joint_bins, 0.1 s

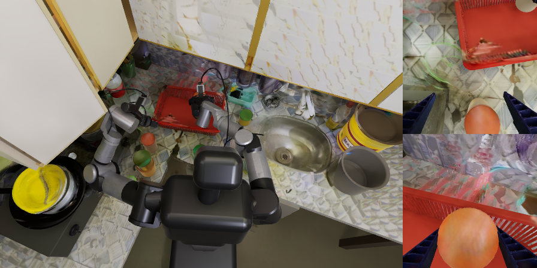R joints -96 -13 82 -43 -42 43 -21, 673 60 105, 83 15 -53, 18 -98 0, 79. L joints -34 64 12 -116 68 102 74, 437 326 198, 54 -12 -83, -26 -97 -2, 103. Camera -193 20 1269, 47 1 -88, 5 -100 1

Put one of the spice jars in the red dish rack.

129 129 128 129 129 127 128 96 128 128 128 128 128 128 128 255
